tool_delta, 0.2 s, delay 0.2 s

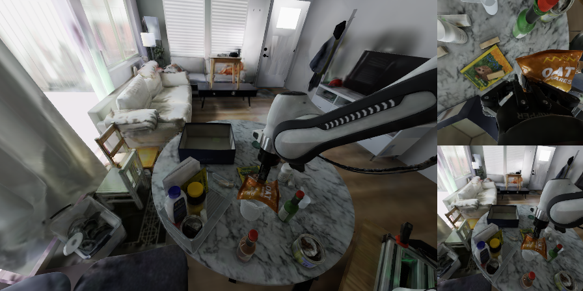R 188 462 353, -4 100 -9, -41 -9 -91, 17. Camera 601, 3 63 78, 100 -5 0

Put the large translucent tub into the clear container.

R500501496500500501483
